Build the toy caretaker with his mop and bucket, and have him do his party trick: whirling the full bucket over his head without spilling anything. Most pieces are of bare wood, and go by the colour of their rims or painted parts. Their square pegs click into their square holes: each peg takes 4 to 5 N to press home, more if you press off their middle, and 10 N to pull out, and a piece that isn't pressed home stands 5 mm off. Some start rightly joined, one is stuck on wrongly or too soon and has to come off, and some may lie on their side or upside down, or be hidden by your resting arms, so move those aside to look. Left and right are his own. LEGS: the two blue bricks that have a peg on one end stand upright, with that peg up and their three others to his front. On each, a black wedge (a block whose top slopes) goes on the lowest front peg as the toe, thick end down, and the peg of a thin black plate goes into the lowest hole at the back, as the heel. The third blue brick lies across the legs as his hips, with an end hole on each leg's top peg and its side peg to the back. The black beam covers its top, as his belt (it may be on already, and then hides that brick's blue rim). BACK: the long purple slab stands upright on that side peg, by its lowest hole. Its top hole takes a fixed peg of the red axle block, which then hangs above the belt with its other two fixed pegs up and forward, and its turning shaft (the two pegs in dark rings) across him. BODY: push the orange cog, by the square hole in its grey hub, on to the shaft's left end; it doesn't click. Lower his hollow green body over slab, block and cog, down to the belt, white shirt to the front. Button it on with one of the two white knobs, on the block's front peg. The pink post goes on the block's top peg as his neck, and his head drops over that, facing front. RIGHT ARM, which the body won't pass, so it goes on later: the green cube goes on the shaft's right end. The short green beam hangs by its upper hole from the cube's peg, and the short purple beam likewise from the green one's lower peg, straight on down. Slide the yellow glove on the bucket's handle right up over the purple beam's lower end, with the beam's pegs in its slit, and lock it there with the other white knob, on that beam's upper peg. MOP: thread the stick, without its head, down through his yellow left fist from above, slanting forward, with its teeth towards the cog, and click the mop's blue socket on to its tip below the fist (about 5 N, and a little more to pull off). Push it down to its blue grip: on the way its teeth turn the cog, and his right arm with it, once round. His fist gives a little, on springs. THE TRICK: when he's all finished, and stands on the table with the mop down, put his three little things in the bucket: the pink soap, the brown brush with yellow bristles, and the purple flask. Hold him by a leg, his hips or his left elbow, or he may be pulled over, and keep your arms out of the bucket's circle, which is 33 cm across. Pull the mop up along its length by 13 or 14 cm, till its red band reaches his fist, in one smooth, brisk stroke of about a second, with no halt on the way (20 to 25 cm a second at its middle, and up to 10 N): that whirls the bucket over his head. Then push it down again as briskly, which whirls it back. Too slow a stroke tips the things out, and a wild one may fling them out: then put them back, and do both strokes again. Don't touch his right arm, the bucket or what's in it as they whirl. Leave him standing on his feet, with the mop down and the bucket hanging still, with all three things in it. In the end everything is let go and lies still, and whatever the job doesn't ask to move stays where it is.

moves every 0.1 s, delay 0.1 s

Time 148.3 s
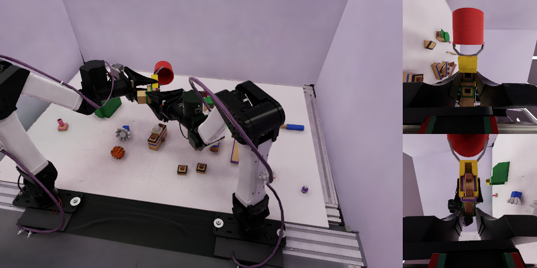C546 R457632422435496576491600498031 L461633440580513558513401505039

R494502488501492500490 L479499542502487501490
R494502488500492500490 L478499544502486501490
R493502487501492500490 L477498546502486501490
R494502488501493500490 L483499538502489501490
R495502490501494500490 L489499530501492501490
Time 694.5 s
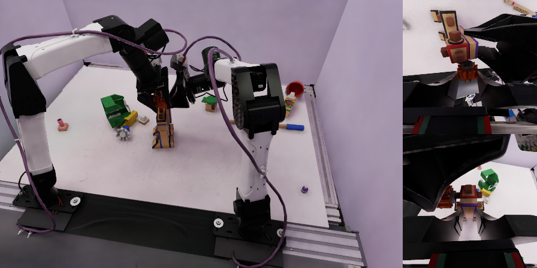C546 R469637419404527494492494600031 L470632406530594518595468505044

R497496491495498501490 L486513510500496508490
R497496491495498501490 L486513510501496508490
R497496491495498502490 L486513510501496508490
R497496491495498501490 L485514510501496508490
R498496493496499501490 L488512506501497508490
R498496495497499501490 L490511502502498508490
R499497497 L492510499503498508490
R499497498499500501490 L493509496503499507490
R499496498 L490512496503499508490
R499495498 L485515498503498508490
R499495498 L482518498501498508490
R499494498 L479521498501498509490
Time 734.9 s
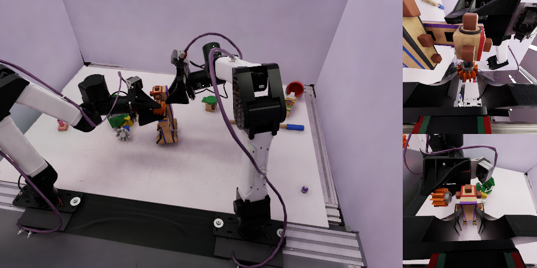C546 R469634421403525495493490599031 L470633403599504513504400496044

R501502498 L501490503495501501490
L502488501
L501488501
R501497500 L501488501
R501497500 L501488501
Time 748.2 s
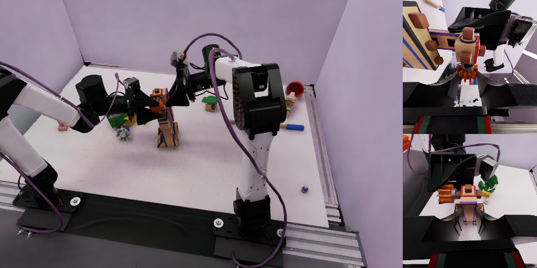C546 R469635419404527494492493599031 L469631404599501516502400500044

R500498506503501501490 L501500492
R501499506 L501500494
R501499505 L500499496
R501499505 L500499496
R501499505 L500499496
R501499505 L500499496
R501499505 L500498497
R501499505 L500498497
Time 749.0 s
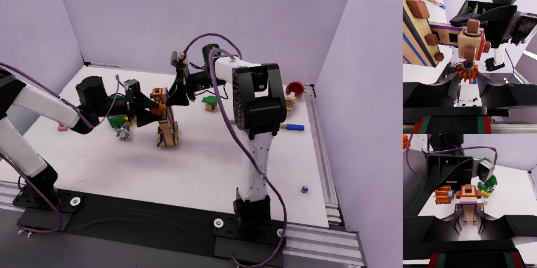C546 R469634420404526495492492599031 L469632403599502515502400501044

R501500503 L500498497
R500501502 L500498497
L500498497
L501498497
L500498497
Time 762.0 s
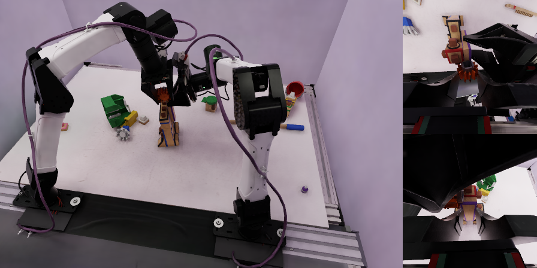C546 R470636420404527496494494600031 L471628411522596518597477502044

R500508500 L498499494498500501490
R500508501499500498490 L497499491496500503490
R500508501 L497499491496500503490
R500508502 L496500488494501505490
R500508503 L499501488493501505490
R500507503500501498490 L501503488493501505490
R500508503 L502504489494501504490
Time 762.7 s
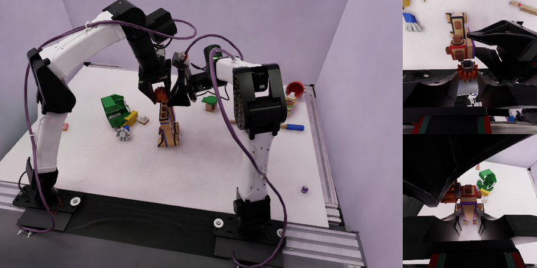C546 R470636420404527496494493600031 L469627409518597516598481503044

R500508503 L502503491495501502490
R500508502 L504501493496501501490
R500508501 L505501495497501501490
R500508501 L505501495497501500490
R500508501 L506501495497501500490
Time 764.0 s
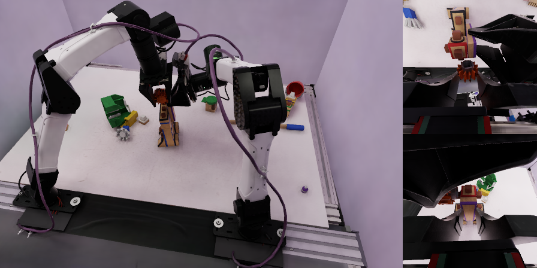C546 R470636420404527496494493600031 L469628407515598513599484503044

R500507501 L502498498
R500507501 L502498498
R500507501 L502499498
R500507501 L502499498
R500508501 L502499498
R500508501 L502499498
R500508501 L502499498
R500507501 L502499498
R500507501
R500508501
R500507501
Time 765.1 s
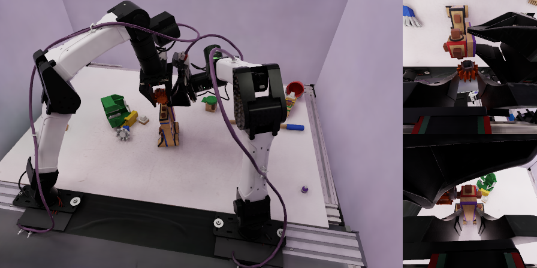C546 R470636420404527496494493600031 L469628407516598512599483503044

R500507501
R500508501
R500507501
R500507501
R500507501
R500507501
R500507501
R500508501
R500507501
R500507501
R500508501
R500508501
R500507501
R500507501
R500507501
R506514504495502498490 L501502500
R511520506492503498490 L502504500500500499490
R512520506492503498490 L502504500
R513521509491502500490 L504508500
R512521510490502501490 L505510501500500498490
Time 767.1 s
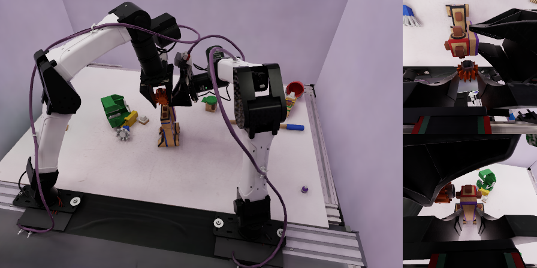C546 R473636421403525496495496600031 L470629407515598511599484503044

R510519509491502500490 L505508501
R509520509492502500490 L506506501500500496490
R508520509493502499490 L506502501501499494490
R508521510492502499490 L506501500501499494490
R507521510492502499490 L505499500501499494490
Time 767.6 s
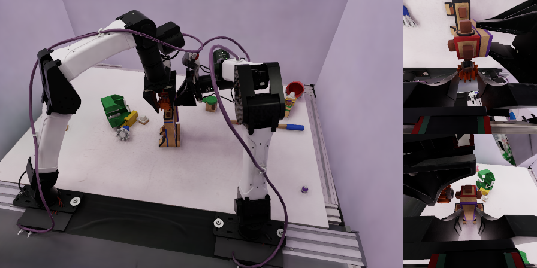C546 R475637423402518495495501600031 L471635407514599508599486504044

R506521509493502497490 L505496501502499494490
R505521507494503496490 L505497501502500494490
R504521506495503495490 L503496500502500494490
R504521506495503495490 L502494499502500495490
R504522505495503495490 L501491499502500495490
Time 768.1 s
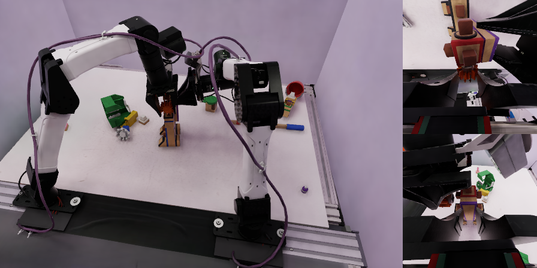C546 R476637424402516494494502600031 L473638407515598508599484504044

R504522505494503495490 L501489500502500495490
R504522506494503495490 L500489499502500495490
R504522505494503495490 L500489499502500495490
R504522505495503495490 L500489499502500496490
R504522506495503495490 L499490499502500496490
R504522506494503495490 L499490499502500496490
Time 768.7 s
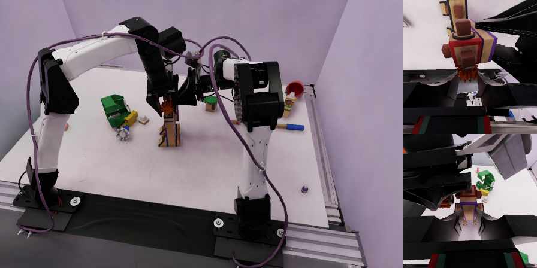C546 R476637424402516494494502600031 L473638407516598508599483504044

R504522505494503495490 L499490499502500496490
R504522505494503495490 L499490499502500496490
R504522506495503495490 L499490499502500496490
R504522505494503495490 L499491499502500496490
R504522505494503495490 L500494500
R504522505494503495490
R504522505494503495490 L501503501
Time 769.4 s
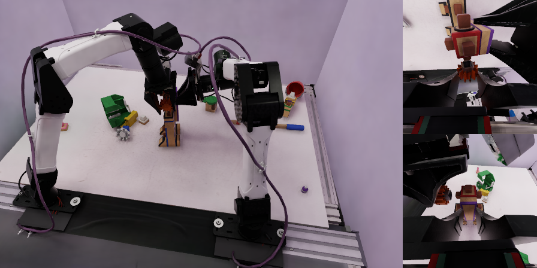C546 R476637424402516494494502600031 L473634407520597510598479503044

R504522505494503495490 L501504501
R504522506494503495490 L500504501
R504522506494503495490 L500503501
R504522506495503495490 L500503501
R504521506495503495490 L500503501
R504521506495503495490 L500503501
R504522505494503495490 L500503501
R504522505494503495490 L500503501
R504522505494503495490 L500503501
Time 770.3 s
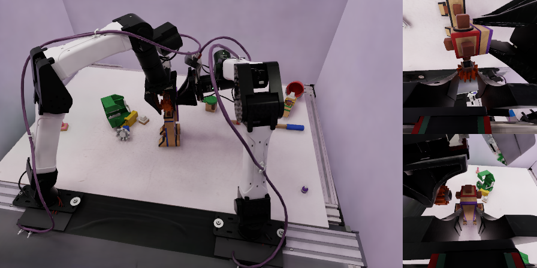C546 R476637424402516494494502600031 L473635407521597510598479503044

R504522506495503495490 L500502501
R504522506495503495490 L500502501
R504522505494503495490
R504522505494503495490 L500502504500498501490
R504522505494503495490 L500502507501497502490
R504522505494503495490 L500502508501496502490
R504522505494503495490 L500502510501497502490
R504522506494503495490 L500502512
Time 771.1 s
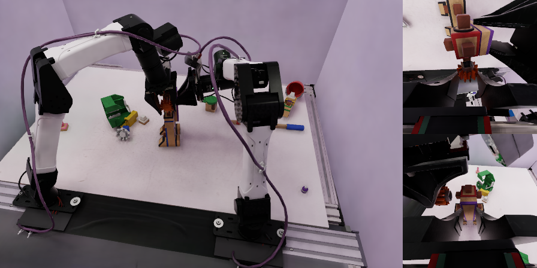C546 R476637424402516494494502600031 L473635407521597510598479505044

R504522506494503495490 L500502511
R504522506495503495490 L499504510
R504522506495503495490 L497506509500499503490
R504522506495503495490 L497507508500499503490
R504522505494503495490 L496506508500499503490
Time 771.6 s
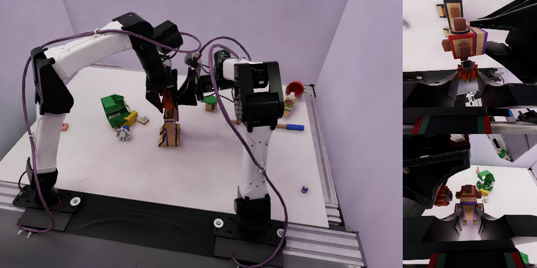C546 R476637424402516494494502600031 L474634408522597511597477505044

R504522505494503495490 L497506508500499503490
R504522505494503495490 L497506507500499503490
R504522505494503495490 L497506507500499503490
R504522506494503495490 L497506507500499503490
R504522505494503495490 L497506507500499503490
R504522506495503495490 L497506507500499503490
R504522506495503495490 L497506507500499503490
R504522506494503495490 L497505505500499503490
R504522505494503495490 L498502503
R504522505494503495490 L498499501
R504522506495503495490 L499498500
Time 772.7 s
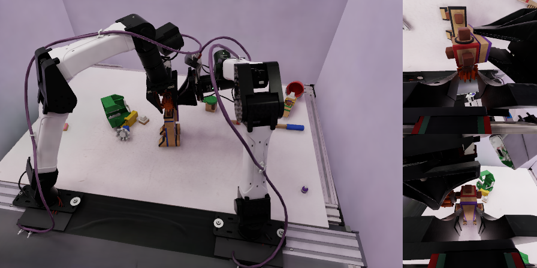C546 R476637424402516494494502600031 L473636409519597511598480506044

R504522506495503495490 L499498500
R504522505494503495490
R504522505494503495490
R504522505494503495490
R504522505494503495490
R504522505494503495490 L498497500500501500490
R504522505494503495490 L497496500499502500490
R504522506494503495490 L497496501
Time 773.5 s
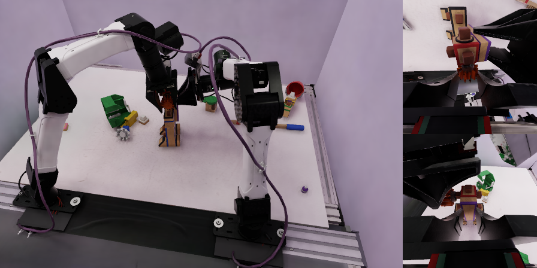C546 R476637424402516494494502600031 L473635410519597512598480506044

R504522506494503495490 L498498501
R504521506495503495490 L499500503
R504522506495503495490 L500500506500501499490
R504522506495503495490 L501500505
R504522506495503495490 L501499504
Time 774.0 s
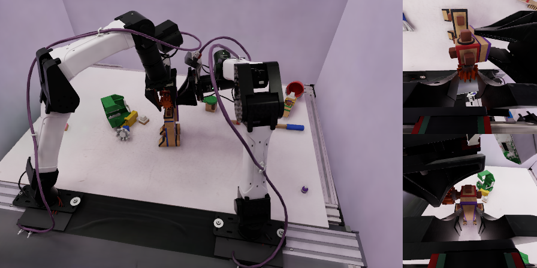C546 R476637424402516494494502600031 L472635410519598510598481505044

R504522505494503495490 L501499503
R504522505494503495490 L501499503
R504522505494503495490 L501499503
R504522505494503495490 L501499503
R504522506495503495490 L501499503
R504522505494503495490 L501499503
R504522505494503495490 L501499503
R504522505494503495490 L501499503
R504522505494503495490 L501499503
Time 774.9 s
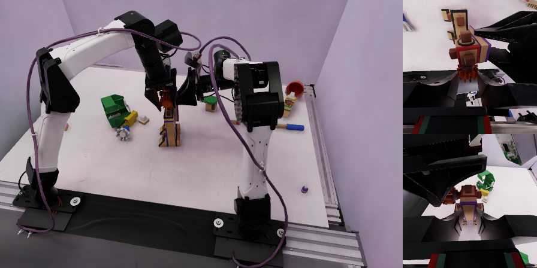C546 R476637424402516494494502600031 L472635411519598510598480504044

R504522506495503495490 L501499503
R504522506494503495490 L501499503
R504522505494503495490 L501499503
R504522505494503495490 L501499503
R504522506495503495490 L501499503
R504521506495503495490 L501499503
R505522506494503495490 L501499503
R504522505494503495490 L501499503
R504521505495503495490 L501499503
R504521506495503495490 L501499503
R504522506495503495490 L501499503
R504522506495503495490 L501499503
R504522505494503495490 L501499503
R504522505494503495490 L501499503
R504522505494503495490 L503500502
R504522505494503495490 L504500502
R504522506495503495490 L504500504
R504522506495503495490 L504500507
R504522505494503495490 L503500509
R504522505494503495490 L502500511
R504522505494503495490 L501499507
R504522505495503495490 L502499503
R504522505495503495490 L502499503
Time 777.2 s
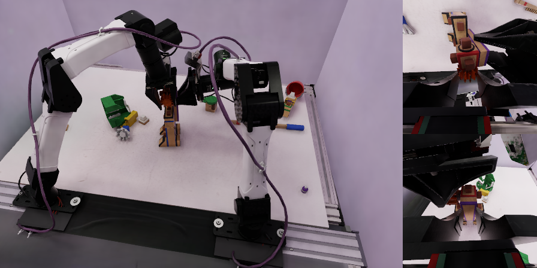C546 R476637424402516494494502600031 L472635413520598510598480505044

R504522505495503495490 L502499503
R504522505494503495490 L502499503
R504522505494503495490 L502499503
R505522505494503495490 L502499503
R504522505495503495490 L502499503
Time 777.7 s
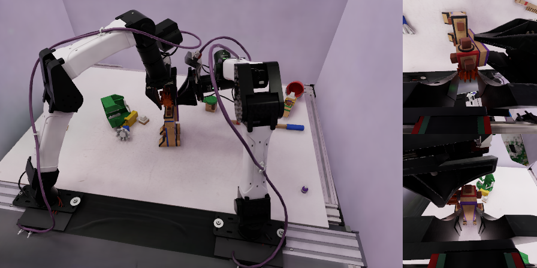C546 R476637424401516494494502600031 L472635413519598509598480505044

R504522505495503495490 L502499503
R504522506495503495490 L502499503
R504522505494503495490 L501499501
R504522505494503495490 L501499498500500500490
R504522505494503495490 L501499499500500500540
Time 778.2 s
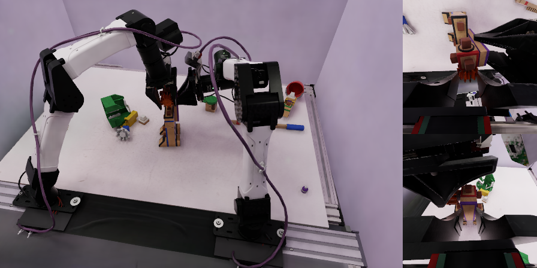C546 R476637424401516494494502600031 L472635413519598509598480505044

R504522505495503495490 L501499499500500500540
R504522505495503495490 L501499498499501500535
R504522505495503495490 L499503491497501502500
R504522505495503495490 L499505487495502502500
R504522505495503495490 L499507487495502503500
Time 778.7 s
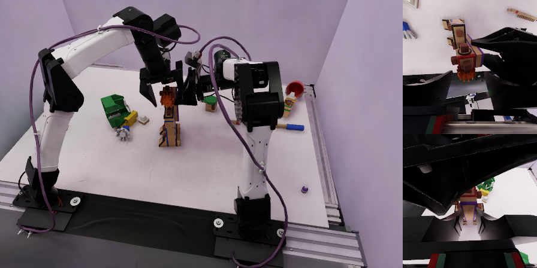C546 R476637424401516494494502600031 L473633416522597514597478505084

R504522505495503495490 L499507486495502503500
R504522505495503495490 L499507486495502503500
R504522505495503495490 L498503486495502503500
R504522505495503495490 L497499485495502503500
R504522505495503495490 L496493485495502503500
R504522505495503495490 L492490482494502504500
R504522505495503495490 L491489489495502502500
R504522505495503495490 L490491496497502500500
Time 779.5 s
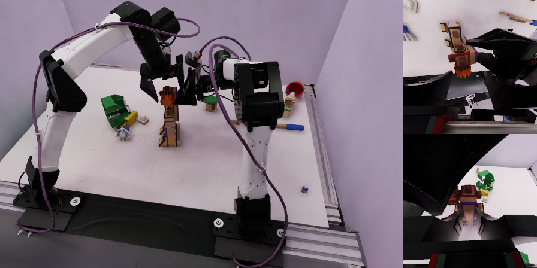C546 R476637424401516494494502600031 L474627417526595517596473504084

R504522505495503495490 L486492505499501499500
R504522505495503495490 L484492510500502498500
R504522505495503495490 L484488512502502495500
R504522505495503495490 L486483513504503493500
R504522505495503495490 L486478512506504492463
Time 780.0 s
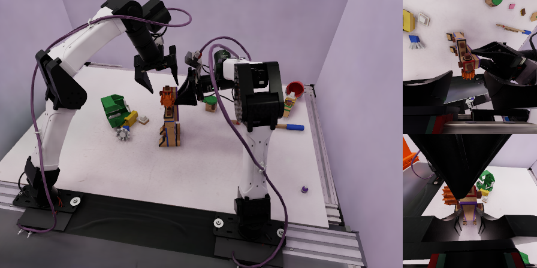C546 R476637424401516494494502600031 L468625428527593524595470506084

R504522505495503495490 L486475510507505491463
R504522505495503495490 L485475510508505491472
R504522505495503495490 L484476511508505492500
R504522505494503495490 L482474513509505492500
R504522505495503495490 L481473515511505492500
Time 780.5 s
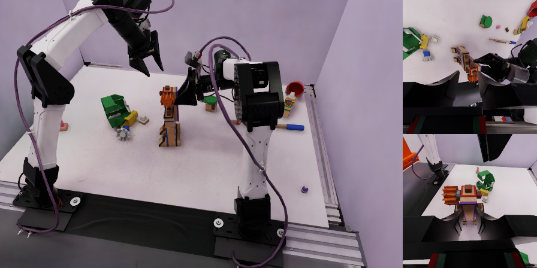C546 R476637424401516494494502600031 L460616440535586537593462502048

R504522505495503495490 L487479507508506493500
R504522505495503495490 L482475509511506493500
R504522505495503495490 L477469514514506492500
R504522505495503495490 L467463520519505493500
R504522505495503495490 L460457524522504493500
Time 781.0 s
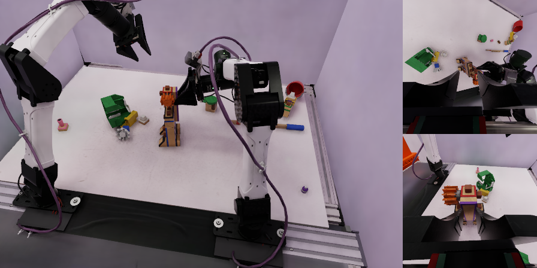C546 R476637424401516494494502600031 L447607451538576552590457496048

R504522505495503495490 L459454521525504495500
R504522505495503495490 L461454518526505497500
R504522505495503495490 L462456514525505499500
R504522505495503495490 L462457512525505501500
R504522505495503495490 L461459509525504503500
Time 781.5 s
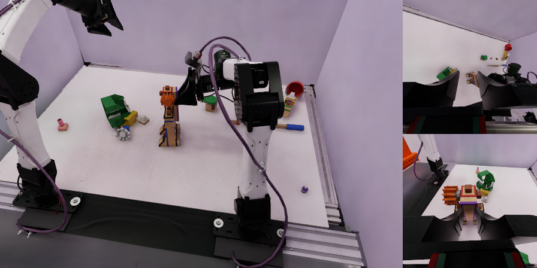C546 R476637424401516494494502600031 L427591461536558574590459489048

R504522505495503495490 L461461505525504504500
R504522505495503495490 L465465501523504505500
R504522505495503495490 L470468499521504506500
R504522505495503495490 L478474498518504506500
R504522505495503495490 L478482498516503507500
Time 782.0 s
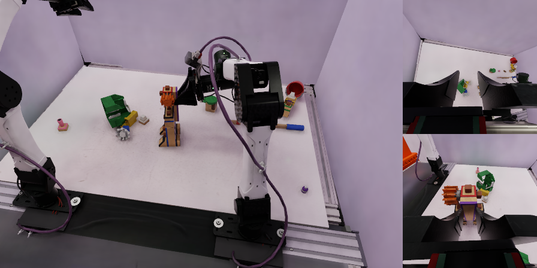C546 R476637424401516494494502600031 L404576466526535590595472484048

R504522505495503495490 L475489497515502508500
R504522505495503495490 L475492497514502508500
R504522505495503495490 L474500496512501508500
R504522505495503495490 L476506496511501509500
R504522505495503495490 L476515497509501509500
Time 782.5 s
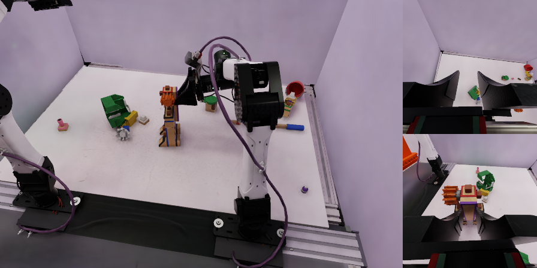C546 R476637424401516494494502600031 L389574466516525596598483488048

R504522505495503495490 L481525497506501508500
R504522505495503495490 L486531498504502506500
R504522505495503495490 L491537497502502504500
R504522505495503495490 L499526497502504503500
R504522505495503495490 L501527496501504502500
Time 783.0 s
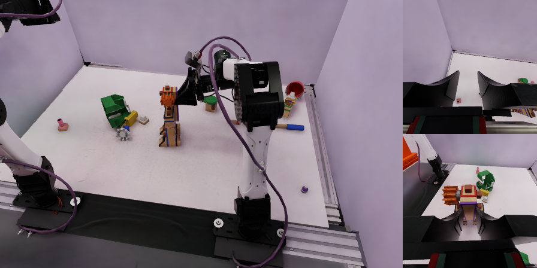C546 R476637424401516494494502600031 L376587465505524597600493497048

R504522505495503495490 L503529495500504501500
R504522505495503495490 L501540493498504500500
R504522505495503495490 L504534493498504500500
R504522505495503495490 L505535493498504500500
R504522505495503495490 L506536491498504500500
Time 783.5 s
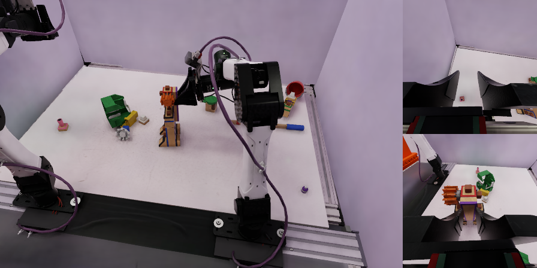C546 R476637424401516494494502600031 L371598464501527596600496500048

R504522505495503495490 L504542488497503499500
R504522505495503495490 L505534490498503499500
R504522505495503495490 L505535490498503499500
R504522505495503495490 L506536488498503499500
R504522505495503495490 L504544484497502500500
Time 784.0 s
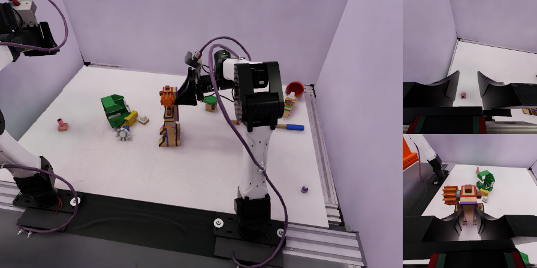C546 R476637424401516494494502600031 L368611461499531595600496503048

R504522505495503495490 L505535487498503499500
R504522505495503495490 L505535487498503499500
R504522505495503495490 L504536486498502499500
R504522505495503495490 L505544482497502499500
R504522505495503495490 L508536484497503499500
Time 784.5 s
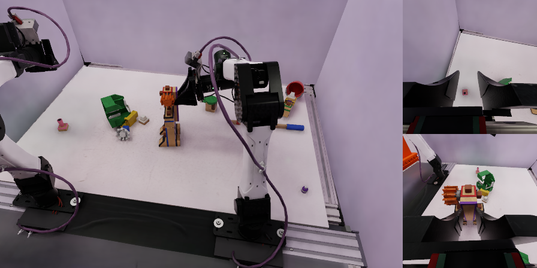C546 R476637424401516494494502600031 L365625456495536593600497506048

R504522505495503495490 L507536484497503499500
R504522505495503495490 L506535482498502500500
R504522505495503495490 L505543478497502500500
R504522505495503495490 L507537481497502499500
R504522505495503495490 L508536481497502499500
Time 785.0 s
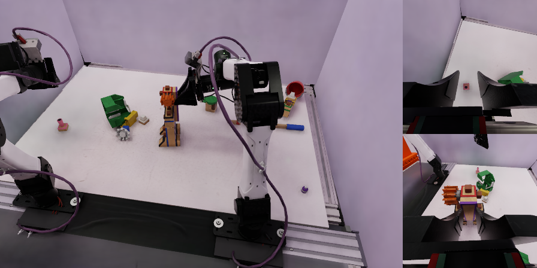C546 R476637424401516494494502600031 L363639449493541591600498509048

R504522505495503495490 L508536480498502499500
R504522505495503495490 L508543475497502499500
R504522505495503495490 L508536479497502499500
R504522505495503495490 L509535479497502499500
R504522505495503495490 L509535478498502499500
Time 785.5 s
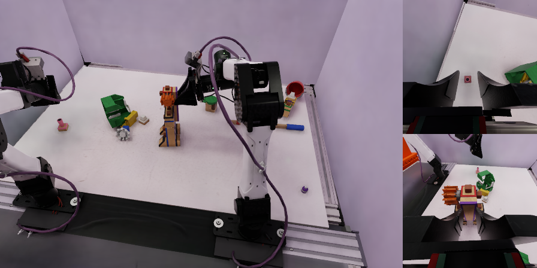C546 R476637424401516494494502600031 L362650443490545589599499512048

R504522505495503495490 L509540474497502498500
R504522505495503495490 L509536477497502498500
R504522505495503495490 L511530480497502498500
R504522505495503495490 L512525483499503498500
R504522505495503495490 L512524482499503498500
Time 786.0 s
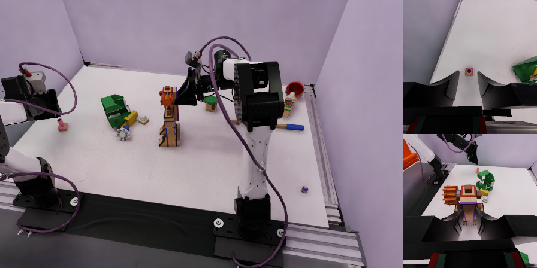C546 R476637424401516494494502600031 L361660436487548587599500514048

R504522505495503495490 L512524483498503498500
R504522505495503495490 L513522485498503498500
R504522505495503495490 L513519487498504498500
R504522505495503495490 L513519488498504498500
R504522505495503495490 L512518488498504498500
